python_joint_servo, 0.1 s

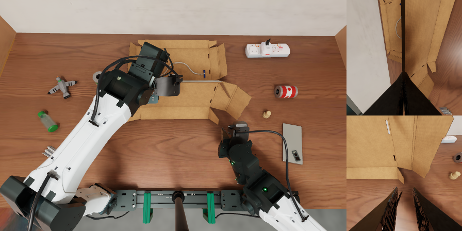R joints 37 35 10 -11 26 18, 236 -173 121, 85 8 -52, 9 -100 0, 30. L joints -30 89 85 -55 -15 64, 364 100 245, 56 0 -83, -83 -1 -56, 3. Camera 65 30 790, 32 -1 -95, 0 -100 1
right.servo_j([0.646, 0.607, 0.180, -0.187, 0.456, 0.307])
right.gripper.move(0.030)
left.servo_j([-0.527, 1.560, 1.487, -0.959, -0.260, 1.121])
left.gripper.move(0.003)

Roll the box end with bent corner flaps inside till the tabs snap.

left.servo_j([-0.524, 1.569, 1.482, -0.958, -0.254, 1.124])
left.gripper.move(0.000)
